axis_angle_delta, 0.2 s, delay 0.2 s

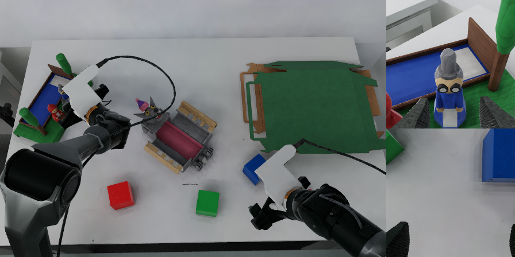R 179 -155 89, 29 24 -93, 64 -77 0, 75. L 450 323 73, 60 67 -43, 75 -67 1, 40. Camera 4 -3 850, 42 1 -91, 0 -100 -1

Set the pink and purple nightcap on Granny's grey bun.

right position: 0.0 0.0 0.0; rotation: -0.50 -0.87 -0.03 0.1; gripper: 7.6
left position: 2.1 -4.4 3.5; rotation: -0.64 -0.55 -0.54 12.4
